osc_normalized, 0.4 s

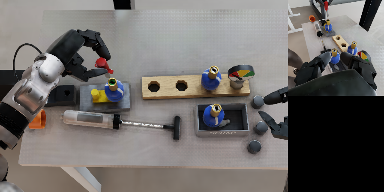R 269 -219 185, 39 82 -42, 90 -43 0, 19, tips -11 69 128, -11 97 125, -47 42 59. L 367 108 187, -10 -76 -65, 99 -14 1, 22, tips 6 69 124, 7 98 130, 45 42 56. Camera 8 -4 865, 39 4 -92, 2 -100 -3

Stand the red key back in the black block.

[0.000, 0.000, 0.000, 0.000, 0.000, 0.000, 0.49, 0.000, 0.000, 0.000, 0.000, 0.000, 0.000, 0.000, 0.000, 0.000, 0.009, 0.314, -0.157, 0.042, 0.036, 0.424, 0.89, 0.000, 0.000, 0.000, -0.001, -0.006, -0.002, 0.000, 0.000, 0.000]
